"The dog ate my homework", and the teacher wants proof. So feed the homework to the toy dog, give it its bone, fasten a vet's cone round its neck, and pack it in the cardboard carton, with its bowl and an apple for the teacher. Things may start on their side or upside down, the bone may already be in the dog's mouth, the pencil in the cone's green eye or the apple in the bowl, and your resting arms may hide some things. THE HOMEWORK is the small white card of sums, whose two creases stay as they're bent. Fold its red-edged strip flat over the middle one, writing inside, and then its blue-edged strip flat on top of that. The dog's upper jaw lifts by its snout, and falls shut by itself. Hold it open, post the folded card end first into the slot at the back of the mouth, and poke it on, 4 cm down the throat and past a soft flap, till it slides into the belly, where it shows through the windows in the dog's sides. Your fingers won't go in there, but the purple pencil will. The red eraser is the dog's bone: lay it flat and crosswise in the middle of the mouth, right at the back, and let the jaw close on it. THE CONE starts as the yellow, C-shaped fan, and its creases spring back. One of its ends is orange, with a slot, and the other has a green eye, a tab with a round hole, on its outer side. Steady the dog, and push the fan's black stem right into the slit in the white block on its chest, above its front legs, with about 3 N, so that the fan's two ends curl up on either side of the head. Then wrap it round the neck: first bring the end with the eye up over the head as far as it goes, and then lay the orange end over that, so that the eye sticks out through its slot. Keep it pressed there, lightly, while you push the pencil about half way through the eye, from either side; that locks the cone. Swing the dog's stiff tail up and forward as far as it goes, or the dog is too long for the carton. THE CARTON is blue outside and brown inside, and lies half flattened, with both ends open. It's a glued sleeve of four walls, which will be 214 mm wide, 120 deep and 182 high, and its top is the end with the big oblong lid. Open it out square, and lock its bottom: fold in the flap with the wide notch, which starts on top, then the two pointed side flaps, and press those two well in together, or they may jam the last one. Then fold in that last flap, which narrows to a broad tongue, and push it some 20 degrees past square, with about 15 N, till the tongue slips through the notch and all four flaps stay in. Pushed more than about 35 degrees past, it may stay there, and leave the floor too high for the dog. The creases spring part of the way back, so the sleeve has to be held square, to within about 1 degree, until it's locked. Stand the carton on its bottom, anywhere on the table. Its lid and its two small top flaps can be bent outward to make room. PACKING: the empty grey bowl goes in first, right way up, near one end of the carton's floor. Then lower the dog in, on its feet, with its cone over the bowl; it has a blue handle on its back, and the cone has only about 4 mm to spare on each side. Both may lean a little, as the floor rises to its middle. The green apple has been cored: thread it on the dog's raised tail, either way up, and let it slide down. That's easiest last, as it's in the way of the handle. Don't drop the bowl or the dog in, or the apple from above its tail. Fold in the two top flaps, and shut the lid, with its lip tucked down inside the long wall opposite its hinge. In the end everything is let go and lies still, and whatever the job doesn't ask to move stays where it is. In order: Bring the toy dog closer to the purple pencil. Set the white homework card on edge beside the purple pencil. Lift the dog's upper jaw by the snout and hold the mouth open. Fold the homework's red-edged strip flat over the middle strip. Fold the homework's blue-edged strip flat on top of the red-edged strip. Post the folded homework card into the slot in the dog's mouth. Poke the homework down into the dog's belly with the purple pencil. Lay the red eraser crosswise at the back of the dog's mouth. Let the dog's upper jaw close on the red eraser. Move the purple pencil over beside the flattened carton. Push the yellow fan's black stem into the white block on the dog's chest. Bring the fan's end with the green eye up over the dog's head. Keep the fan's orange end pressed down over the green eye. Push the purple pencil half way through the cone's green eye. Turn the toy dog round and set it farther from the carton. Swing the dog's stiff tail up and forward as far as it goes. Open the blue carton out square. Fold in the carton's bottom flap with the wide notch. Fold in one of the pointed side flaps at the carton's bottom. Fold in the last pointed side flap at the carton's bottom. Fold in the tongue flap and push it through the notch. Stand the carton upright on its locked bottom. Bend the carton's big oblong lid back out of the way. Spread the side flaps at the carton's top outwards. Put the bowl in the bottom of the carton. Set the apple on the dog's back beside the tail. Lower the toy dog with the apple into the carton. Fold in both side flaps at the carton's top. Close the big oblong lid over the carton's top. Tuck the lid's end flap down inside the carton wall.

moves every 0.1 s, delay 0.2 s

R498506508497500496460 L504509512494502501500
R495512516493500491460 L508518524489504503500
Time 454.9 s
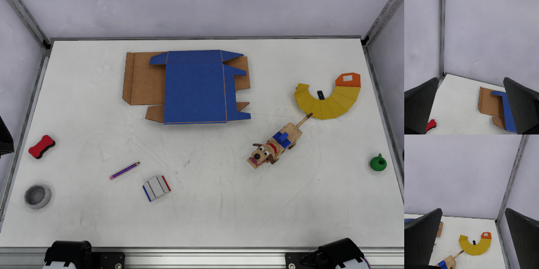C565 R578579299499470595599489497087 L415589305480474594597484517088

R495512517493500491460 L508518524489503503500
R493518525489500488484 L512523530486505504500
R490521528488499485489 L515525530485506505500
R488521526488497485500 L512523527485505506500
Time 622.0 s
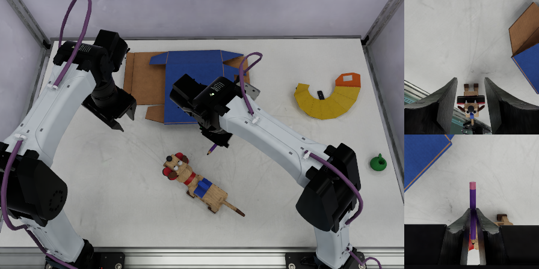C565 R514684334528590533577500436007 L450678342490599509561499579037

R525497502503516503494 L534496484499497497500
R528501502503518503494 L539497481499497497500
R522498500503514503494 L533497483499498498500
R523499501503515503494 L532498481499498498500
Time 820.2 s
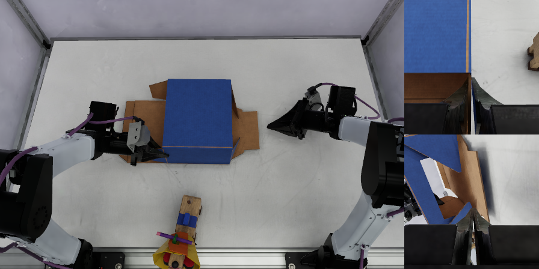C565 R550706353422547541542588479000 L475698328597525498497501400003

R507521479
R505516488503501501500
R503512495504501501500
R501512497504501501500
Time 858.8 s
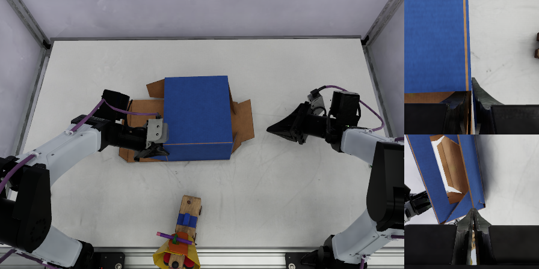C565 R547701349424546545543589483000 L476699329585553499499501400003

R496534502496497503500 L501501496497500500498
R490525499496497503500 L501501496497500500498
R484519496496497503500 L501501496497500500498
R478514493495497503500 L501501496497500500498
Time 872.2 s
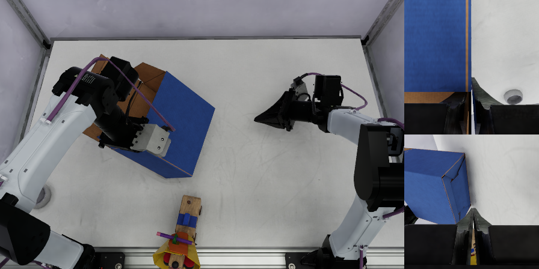C565 R538698356419546536542589481000 L454674322520598493467500406003

R476455495505501497500 L487472503517500515498
R481464497503501497500 L488473504515499512498
R481466496503502497500 L490474503515499511498
R480468496502502497500 L490475502515499512498
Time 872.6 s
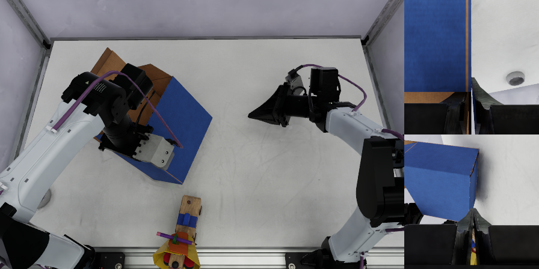C565 R531687354418544536543590487000 L452672320505600498460500408003

R476465493503502496500 L491475499516499513498
R480468495503502497500 L490476501515498511498
R480465495504503497500 L491478499515498510498
R479466496504503497500 L492481499516498510498
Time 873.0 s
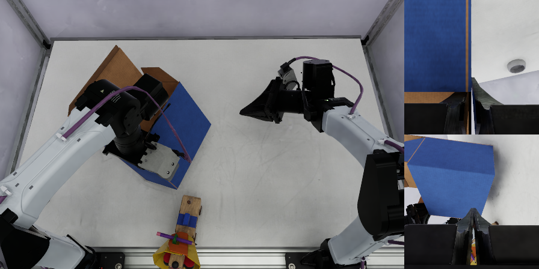C565 R524679352417544535544589491000 L453670317492600503455499411003

R474465494504503496500 L495482497517499512498
R478470495504503497500 L496483499516499508498
R478469495505503497500 L497485499516499508498
R478470495505504497500 L498488498516498509498
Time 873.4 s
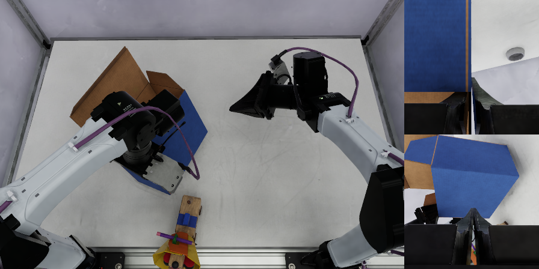C565 R517670349417544535546589496000 L454670314480598508451497413003

R473466494506503496500 L500489496517499511498
R477470495505503497500 L500489498516499508498
R477469495506503497500 L501492501515498507498
R477472495506504497500 L503495504514498507498
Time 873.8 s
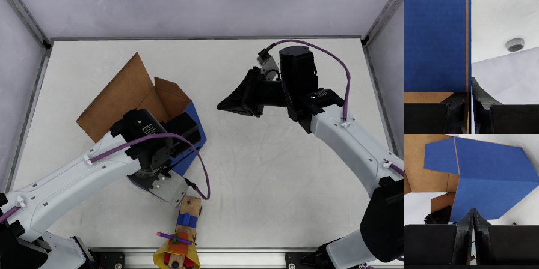C565 R508662346417544534547588502000 L455670309469594515447496415003

R475473494506504497500 L504497504514498508498
R481477496505504498500 L504496505513498506499
R485480498505505498500 L501498506510498504498
R488483500504505498500 L499499507508497502498
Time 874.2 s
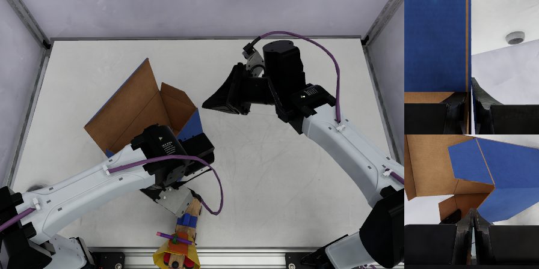C565 R500655343417544534549587507000 L457671307461590521446496416003

R487483499505505498500 L499500507507498502498
R486483499505504499500 L500501507507498502498
R489487500504504499500 L500501507506498501498
R492490502503504499500 L500501507505498500498
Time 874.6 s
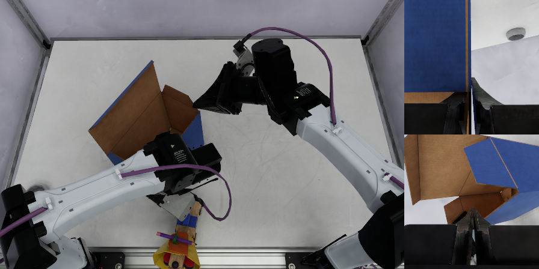C565 R495652342418544535550586510000 L458672306457587524446496416003

R492492502503504499500 L500502507504498499498
R492495502503504499500 L500504507504498499498
R491497502503504499500 L500505507503498500498
R492497503503504499500 L500505507503498499498
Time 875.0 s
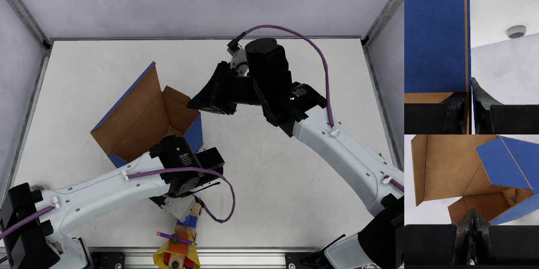C565 R492650340418544536551585512000 L458673306454585525446495416003

R494497505503505499500 L501503507503499498498
R496496506502505500500 L501501507503499498498
R498496507502505500500 L501500507503499497498
R498496507502504500500 L502500507503499497498
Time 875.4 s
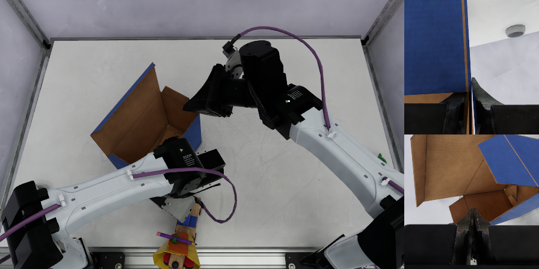C565 R490650339418544536552585513000 L458674306452584525446494416003

R498496507502504500500 L502500507503499497498
R498495507502504500500 L502500507503499497498
R498496507502504500500 L502500507503499497498
R499497507502504500500 L502500507503499497498
R499497507502504500500 L502500506503499497498
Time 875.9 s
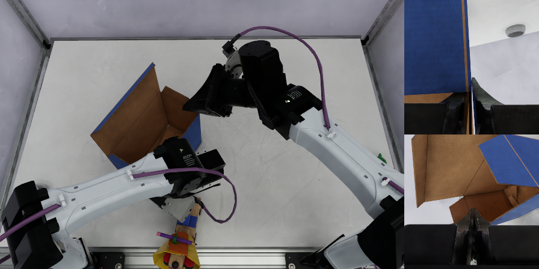C565 R490650339418544536552585513000 L458675306452584525446494416003

R499497507502504500500 L502500506503499497498
R499498507502504500500 L502500506503499497498
R499498507502504500500 L502500505503499497498
R499498507502504500500 L502500505503499497498
R499498507502504500500 L502500505502499497498
R499498507502504500500 L502500505502499497498
R498497506502504500500 L502500505502499497498
R498497504 L502500505502499497498
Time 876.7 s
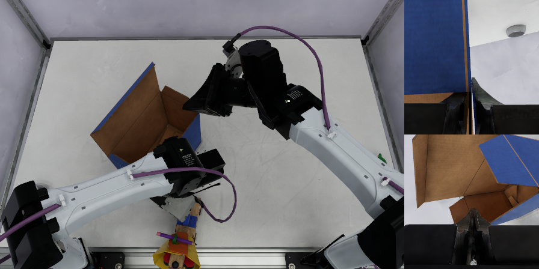C565 R490650340419544537552584513000 L458675306452584525446495416003

R498497503 L502500504502499497498
R498497502 L502500504502499497498
R499497502 L502500503
R499497501 L502500502
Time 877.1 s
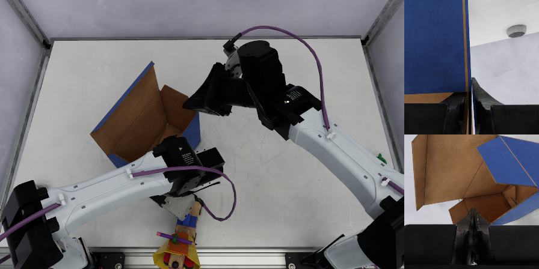C565 R490650340420545540553584512000 L457675307452584525447495416003

R498497501 L502500502
R498497501 L502500501
R498497501 L502500501
R498497501 L502500501
R487497505502499501500 L502500501
R475497510503498501500 L502500501
R463498515504497500500 L502500501
R458501518505497499500 L502500501
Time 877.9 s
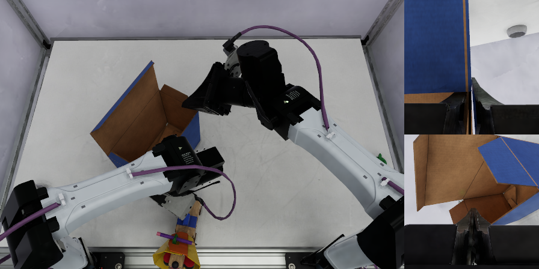C565 R488649341420544540553584513000 L457675307453584526447496415003

R459502519505497499500
R461501519505498499500
R466501518505499499500
R470502517504499499500
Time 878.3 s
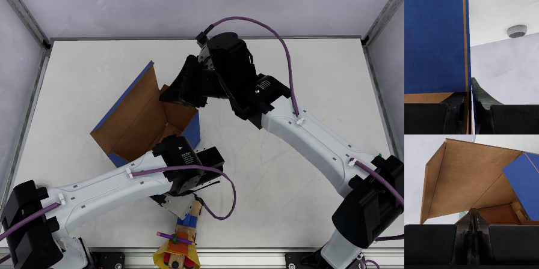C565 R475650346418543538552584518000 L457675307453584526447496415003

R475504515503499498500
R479506515
R487508510500500497500
R490509507500500497500
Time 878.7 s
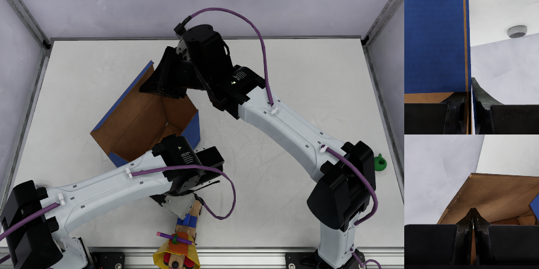C565 R463648352416539538550584523000 L457675307453584526447497415003

R492510506499500496500
R492509506499500497500
R492509506499500497500
R496510503499500497500
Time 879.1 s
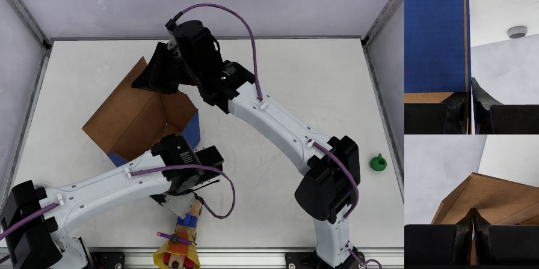C565 R460649354416539538550584523000 L457675307453585526447497415003

R496509503499501497500
R495509504499501497500
R494509505499501497500
R494509504499500497500
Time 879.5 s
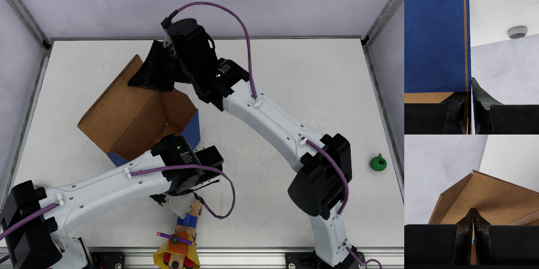C565 R458649355416539538550583523000 L457675307453585526447497415003

R498509502499500497500
R500509500499500497500
R501508500499500497500
R501508500499500497500
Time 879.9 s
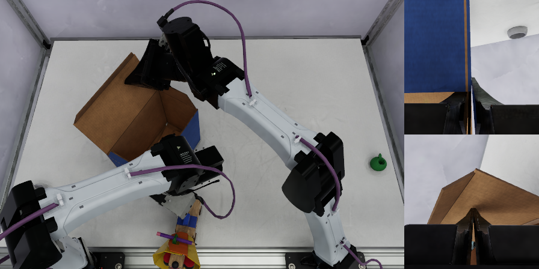C565 R456650357417539539550583524000 L457674308454585526447497415003

R501508500499500497500
R501508499
R501508499
R501508499
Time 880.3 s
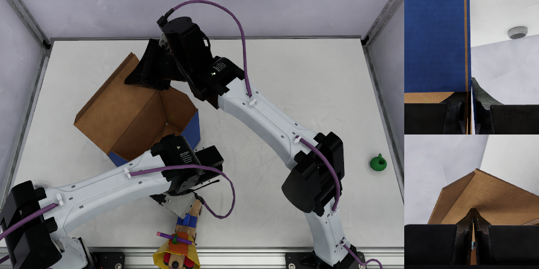C565 R456650357417540539550583523000 L458674308454585526447497415003

R501508499
R501507500
R501507500
R501506500
R501505499
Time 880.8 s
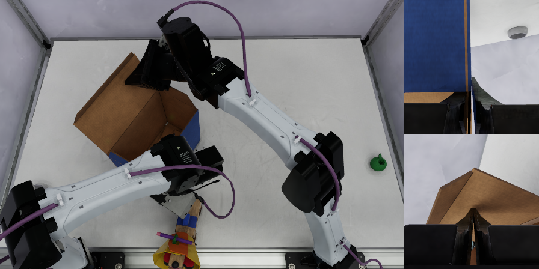C565 R456650357417540539551583523000 L458674308454585526447498415003

R501505499
R501505500
R501505500
R501505500
R501505500
R501505500
R501505500
R500504500
R500502500
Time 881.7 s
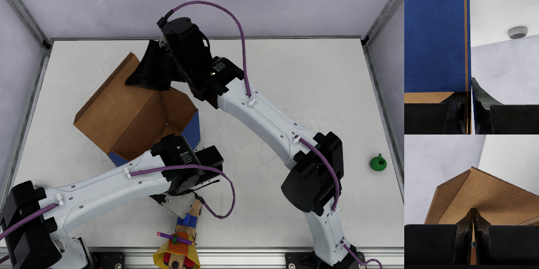C565 R456651357417541538552583523000 L458674308454585526447498415003

hold
hold
hold
hold
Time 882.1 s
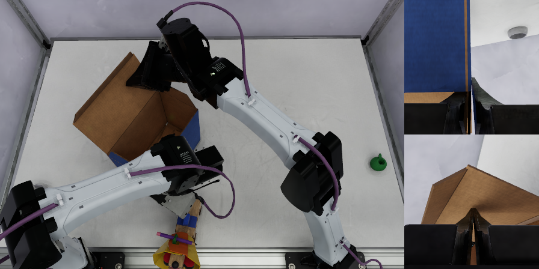C565 R456652357418542538552582523000 L458674308454585526447498415003

hold
R512504494499502497500 L500500500500500501514
R524509488499504493500 L500500500500500501508
R536514482498506489500 L500494500500500501506
R545507478499507488500 L496487499
R537490482502505493500 L495486499499500503500
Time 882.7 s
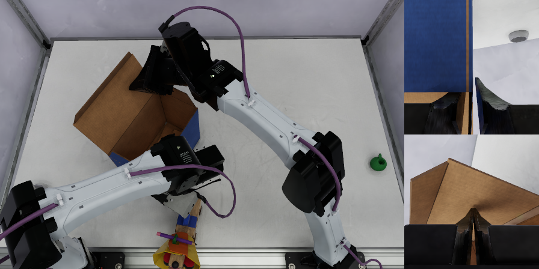C565 R458657355421547538557580520000 L459675308456586527447500415012

R538487484504505493500 L494483499501500502500
R539494485503506491500 L492483498503500502500
R540506487502508488500 L491484497509500499500
R538509491502509488500 L491484497515500496500
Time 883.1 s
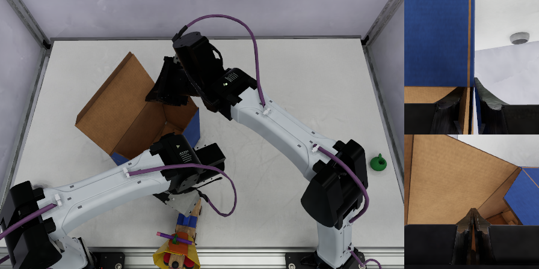C565 R468659350427555541565574517000 L460675308458587527448501415009

R533504501503507491500 L490486498521500493500
R529500507503506493500 L489489500524498491500
R526496513502504496500 L491492502525497491500
R525493516502503498500 L493492504524496491500
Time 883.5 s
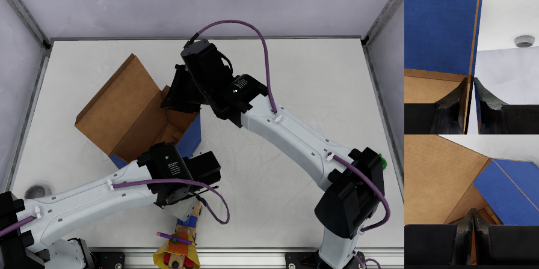C565 R476662348436562546574566514000 L459672307465586537446513417009

R521491515502503499500 L495493505519496494500
R519491514 L495493505515495496500
R515492512 L494494505513496497500
R514493512 L494494504511496498500
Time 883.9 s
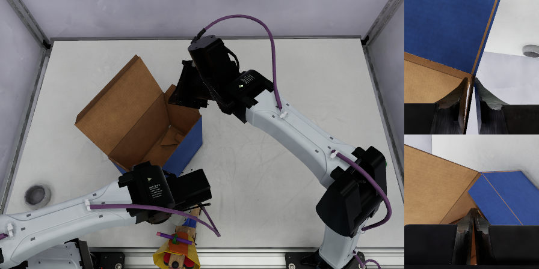C565 R480662351439563548576563513000 L459672306473582551448532421009

R512495511 L494494504510497498500
R510499510 L494493503509497499500
R510501509 L493494503509497500500
R510501509 L493494503509497500500
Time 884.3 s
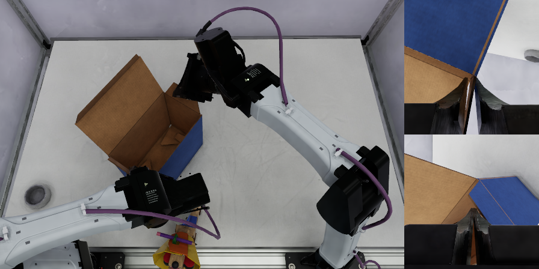C565 R483660355440562550577563514000 L459672306476579556450539422009

R510501509 L493494503508497500500
R509500507 L493494503509497500500
R507500505 L492494502509497500500
R506500503 L492494502508497500500
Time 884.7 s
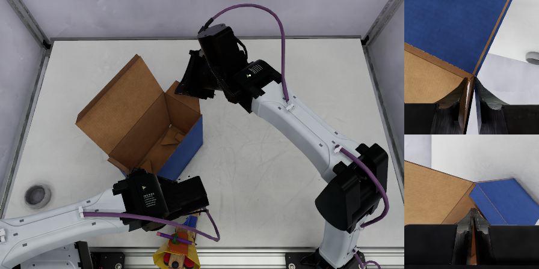C565 R484660357440563550577563514000 L459672307477578559452543424009

R505500503 L493494502507497500500
R505500503 L493494502506497501500
R505500503 L493494502506497502500
R506500503 L492494502505497502500
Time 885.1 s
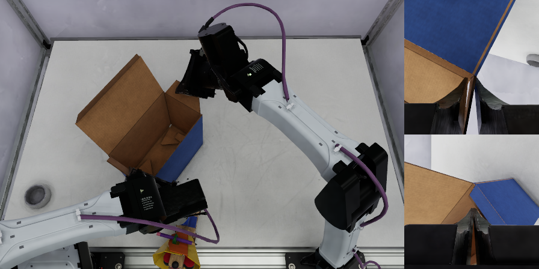C565 R484660357440563550577563514000 L459672307479577561452546425009

R506500503 L492494502505498502500
R505500503 L492494502505498503500
R504500502 L492494503505498503500
R504500502 L492494502505498503500
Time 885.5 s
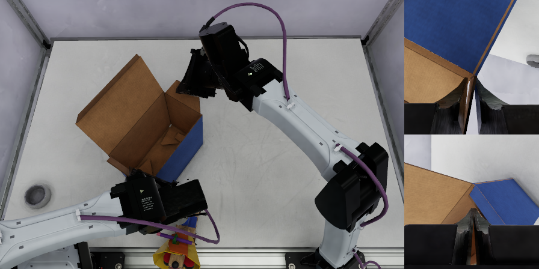C565 R485660357440563550577563514000 L459672307479576561453547425009

R504500502 L492495502505498503500
R504500502 L492494502505498503500
R504500502 L492494503505498503500
R504500502 L492494503505497503500
R503500501 L492494503505497503500
R502500501 L492494502505498503500
L492494502505498503500
L492494502505497503500
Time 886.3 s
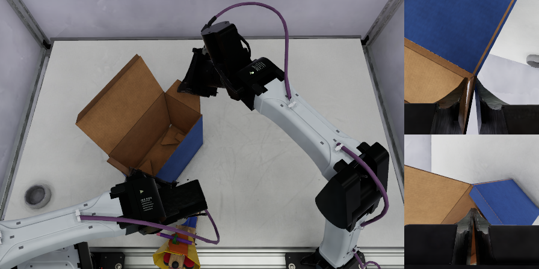C565 R486660358440563550576563513000 L459672307479576561453547425009

L492494502505497503500
R503489495499500500520 L495485494505497500531
R507479492499500500520 L498475485505498498531
R512470488500499500518 L500466479505498496523
R517466484 L499459478505496495500
